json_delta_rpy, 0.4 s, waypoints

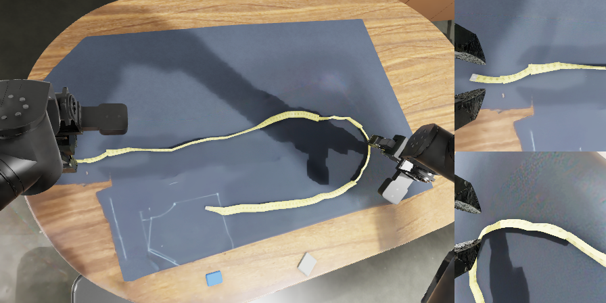R 399 -548 43, 38 -25 -89, 56 83 0, 37. L 381 257 45, 0 -13 -99, -100 -3 0, 35. Camera 146 195 848, 27 -32 -91, -10 -95 31

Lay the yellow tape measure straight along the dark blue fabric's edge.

{"right": {"position": {"x": 7.8, "y": -1.5, "z": -31.7}, "rotation": {"roll": 0.0, "pitch": 0.2, "yaw": 0.0}, "grip": 0.38}, "left": {"position": {"x": -4.7, "y": 10.7, "z": -31.6}, "rotation": {"roll": 0.0, "pitch": -0.1, "yaw": 0.1}}}
